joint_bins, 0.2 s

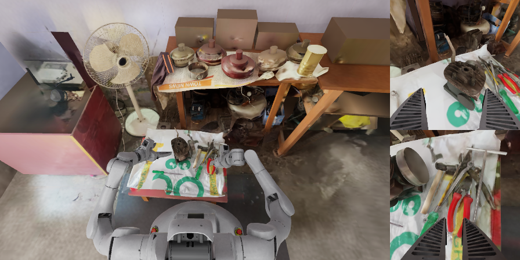R joints -17 -41 -32 -95 120 -61 -60, 566 -117 89, 35 32 -88, 10 -95 -30, 32. L joints 38 44 -3 -122 -34 74 -27, 606 219 225, 64 -42 -64, -54 -84 0, 119. Camera -93 -32 1290, 63 3 -78, 1 -100 -3

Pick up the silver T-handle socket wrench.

147 136 100 152 134 146 128 65 128 132 129 129 119 125 135 253
